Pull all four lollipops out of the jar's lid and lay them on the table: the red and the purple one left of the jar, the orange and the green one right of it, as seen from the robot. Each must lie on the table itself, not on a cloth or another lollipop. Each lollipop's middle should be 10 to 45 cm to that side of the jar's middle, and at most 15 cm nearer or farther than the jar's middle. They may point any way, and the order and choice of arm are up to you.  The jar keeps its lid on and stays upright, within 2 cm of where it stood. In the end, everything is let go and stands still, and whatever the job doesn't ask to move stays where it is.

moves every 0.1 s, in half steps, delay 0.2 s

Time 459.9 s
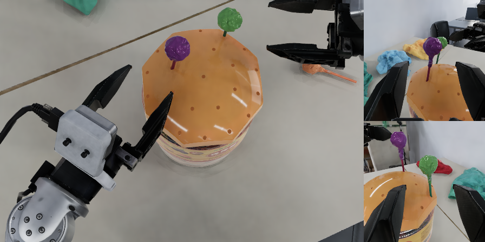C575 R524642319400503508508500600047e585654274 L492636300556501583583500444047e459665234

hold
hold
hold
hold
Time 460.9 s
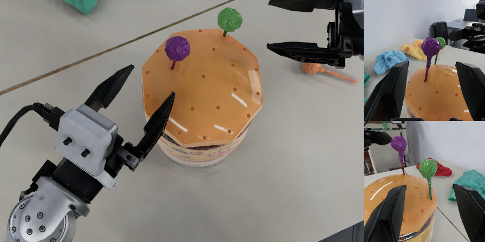C575 R522641319400501509509500600047e584654274 L494635302558500582582498442047e460664235

R447508505 L527502543
R447508505 L527502543
R458508506499502497495 L522502534501500503495
R472510505497502497495 L517502525501500503495
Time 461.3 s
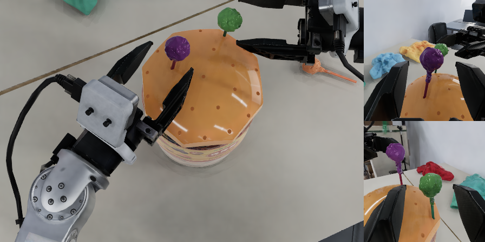C575 R513640319400500508508500600047e579655277 L498636309558501582582498442047e463663240

R485508504499502497495 L510498511501500503495
R490504502499500497495 L509496504502500501495
R495504502500500500495 L506496501502500501495
R496502500500500500495 L504496500502500501495
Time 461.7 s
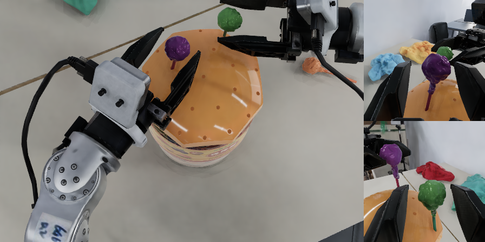C575 R510641320400501509509501600041e577655278 L500636312557501582582497443042e465663242

R496504500500500500495 L504496500501500503495
R497502501501500498495 L504496500501500503495
R497502501501500498495 L504496500501500503495
R497502501500498500495 L503496499502500501495
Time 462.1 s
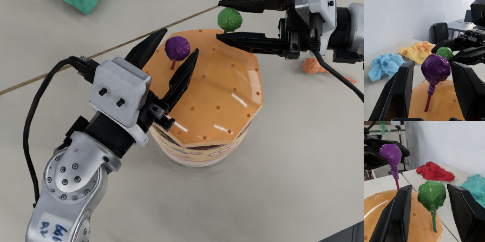C575 R510641320400501509509501600033e577655278 L500636312557501582582497443035e465663242

R497500501500500500495 L503498499502500501495
R498500499500500500495 L502500501500500500495
R499498497500500500495 L500500500500500500495
R499498497500498500495 L500500500500500500495
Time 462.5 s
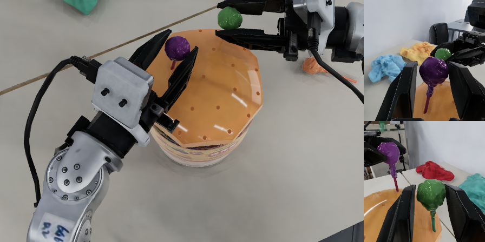C575 R510642321400501509509501600027e576655278 L500636312557500582582498443028e465662242

R501500498500498500495 L500500500500500500495
R500500500500500500508 L500500500500500500495
R500498500 L500500500500500500508
hold
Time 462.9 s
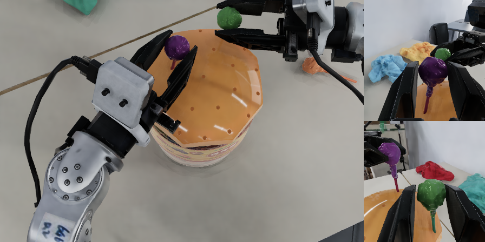C575 R510641320400501509509501600027e576655278 L500636312557500582582498443027e465662242

R500482500 L500484500
R500468500 L500468500
R501448498 L497450501
R502438501 L496442500
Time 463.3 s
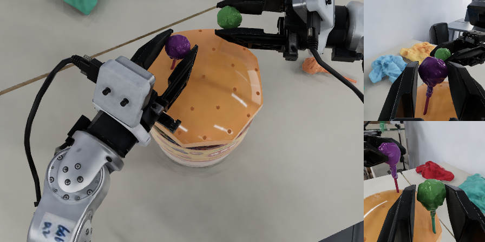C575 R510640320400502509509500600027e576654279 L501634312557501582582499443027e465661243

R504456502 L496462500
R503484503 L493486501
R503502503 L493502501
R503500503 L496500500
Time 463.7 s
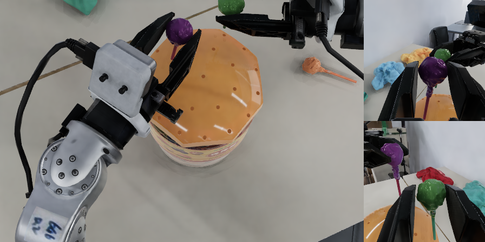C575 R509631320400502508508500600027e575649280 L501626312557501582582500443027e466655246

R503500503
R503500503
R503500503
hold
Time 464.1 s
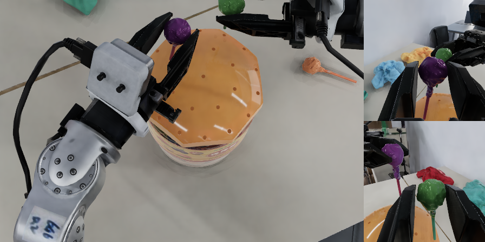C575 R509631320400502508508500600027e576649280 L500626312557501582582499443027e465655246

hold
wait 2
R528502495499500487500 L482510477491504511500
R557502490499500471500 L466518452482508521500
R552502490500498474500 L470516454485508520500
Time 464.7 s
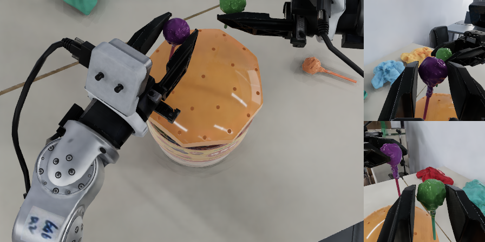C575 R511631321401503510510501600027e577648280 L499627311557502582582499443027e464654245

R541522485498496475500 L482524451485510520500
R542544488499496471500 L479538449482510521500
R547546492500500470500 L471540452484508521500
R542552488500498470500 L474550454482510521500
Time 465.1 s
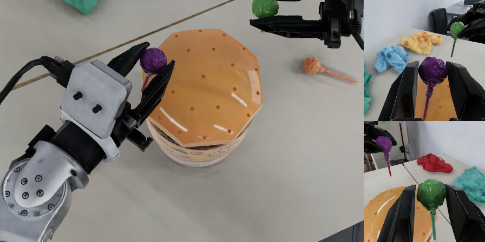C575 R520632319402516509509500600027e582644278 L494630304558517579580503440027e458651241

R544560489501498468500 L476558455479512523500
R541556492502498470500 L476556461480510522500e470484450
R538556493502498470500 L477560464481510522500e474486449
R538560493501498468500 L477566462481510522500
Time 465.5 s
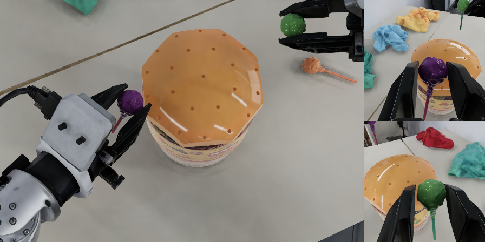C575 R528641317406534509509500600027e587642275 L488638295559533574577507436027e452648233

R536558492502498470500 L482560466482510521500
R536560492502498470500 L479560469484508521500
R538566493503498469500 L474566469483508523500
R535558496502500470500 L475564472483506523500
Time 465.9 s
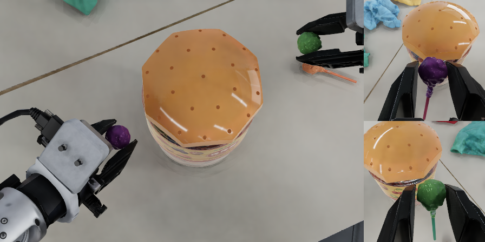C575 R535652315414551507508498600027e590641272 L483649288557550564571508430027e448646224

R533560495502498470500 L476564474483508523500
R536566494501498468500 L476570474482508525500
R533564495503498469500 L474566475483506523500
R533564495503500469500 L477568477483508523500
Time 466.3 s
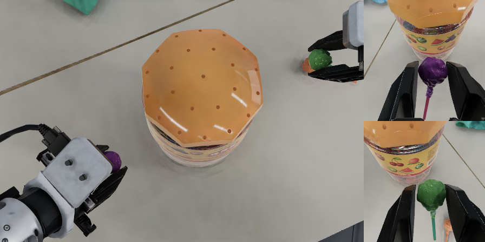C575 R540661314423563507507497600027e592641270 L480659283553563557567509427027e447645220

R533568495502500466500 L476572476482508525500
R532564497502500470500 L477568479483506523500
R529566498501498468500 L477570479482506525500
R532572497502500466500 L478576480482508525500
